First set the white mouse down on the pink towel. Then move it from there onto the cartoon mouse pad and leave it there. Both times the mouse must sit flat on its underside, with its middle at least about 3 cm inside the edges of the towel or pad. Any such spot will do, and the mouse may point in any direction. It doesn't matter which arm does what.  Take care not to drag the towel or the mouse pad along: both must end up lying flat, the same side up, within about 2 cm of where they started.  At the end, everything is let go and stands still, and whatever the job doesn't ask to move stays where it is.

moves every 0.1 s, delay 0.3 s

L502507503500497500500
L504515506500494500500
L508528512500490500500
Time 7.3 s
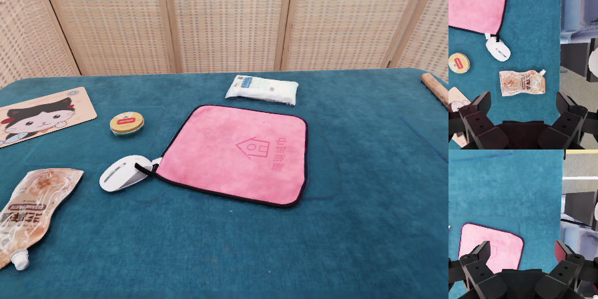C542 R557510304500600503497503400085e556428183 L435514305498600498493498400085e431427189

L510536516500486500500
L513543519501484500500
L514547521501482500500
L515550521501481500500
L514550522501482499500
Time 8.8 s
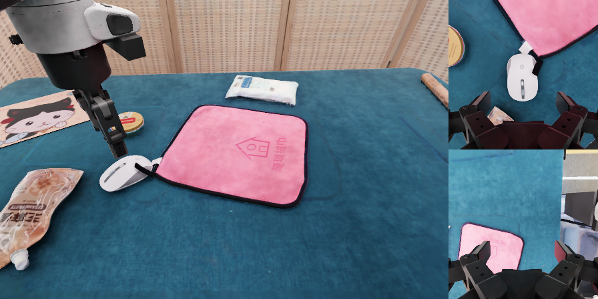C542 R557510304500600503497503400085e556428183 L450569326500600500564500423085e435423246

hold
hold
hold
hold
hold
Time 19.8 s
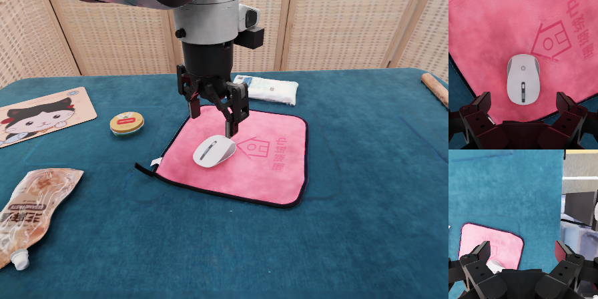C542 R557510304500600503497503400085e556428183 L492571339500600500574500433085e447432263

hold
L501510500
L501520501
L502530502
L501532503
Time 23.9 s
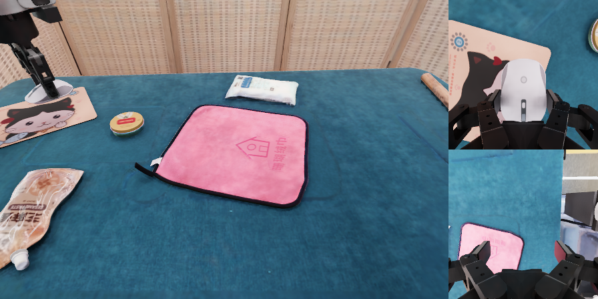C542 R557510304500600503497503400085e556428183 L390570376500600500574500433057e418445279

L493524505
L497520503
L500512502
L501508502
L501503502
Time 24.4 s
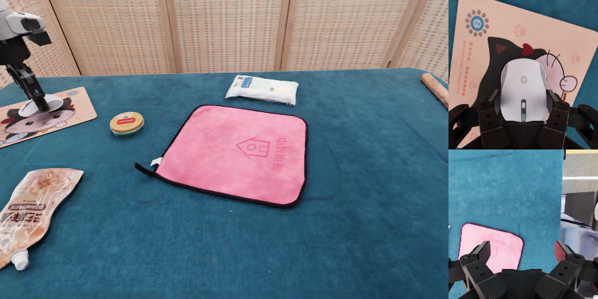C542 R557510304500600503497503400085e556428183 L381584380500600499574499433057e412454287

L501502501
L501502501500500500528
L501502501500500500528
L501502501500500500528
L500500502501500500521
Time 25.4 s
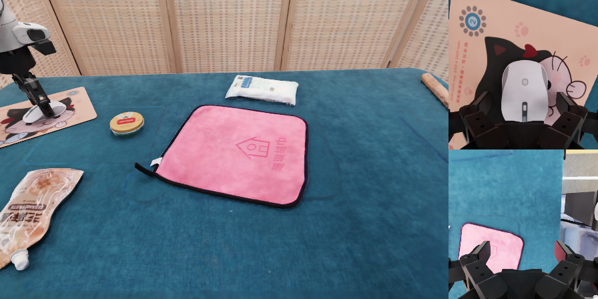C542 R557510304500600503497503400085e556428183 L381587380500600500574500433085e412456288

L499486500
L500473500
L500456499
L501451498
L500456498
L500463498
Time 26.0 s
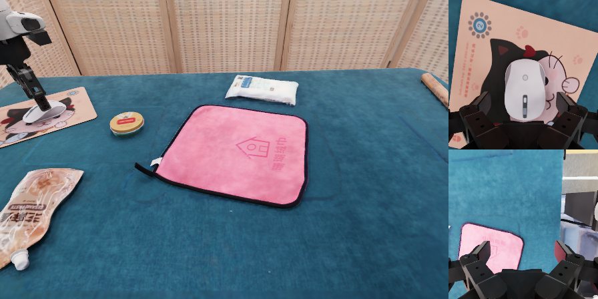C542 R557510304500600503497503400085e556428183 L381579381500600500574500433085e412453286

L500483499
L500497500
L500505500
L500503501
hold
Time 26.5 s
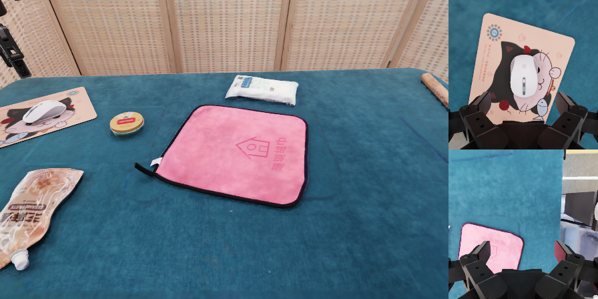C542 R557510304500600503497503400085e556428183 L381561380500600500574500433085e415445279

hold
hold
hold
hold
hold
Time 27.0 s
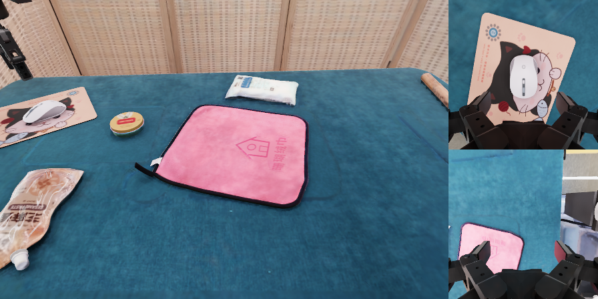C542 R557510304500600503497503400085e556428183 L381562380500600500574500433085e415445279

hold
hold
hold
hold
hold
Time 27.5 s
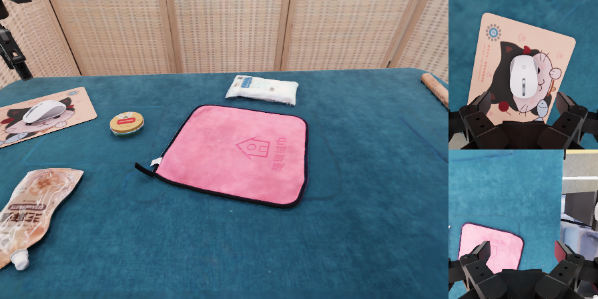C542 R557510304500600503497503400085e556428183 L381562380500600500574500433085e415445279

hold
hold
hold
hold
hold
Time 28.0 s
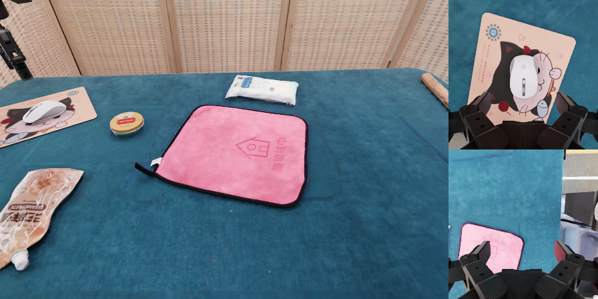C542 R557510304500600503497503400085e556428183 L381562380500600500574500433085e415445279

done
